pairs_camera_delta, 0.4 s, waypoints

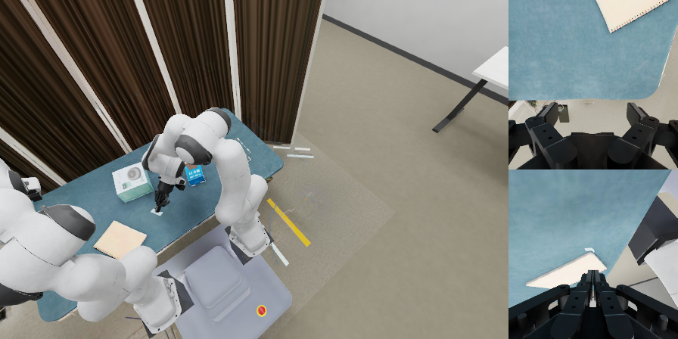R -494 200 1172, -38 91 14, 68 38 -63, 2. L -898 200 914, -21 70 68, 62 63 -46, 85. Camera 1189, 1 -57 -82

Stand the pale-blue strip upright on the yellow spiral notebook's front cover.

R: position x=-123 y=+73 z=-37 rotation rx=+0.4 ry=-19.0 rz=+7.0 grip=-2 | L: position x=+0 y=+0 z=+0 rotation rx=+0.0 ry=-0.1 rz=+0.0
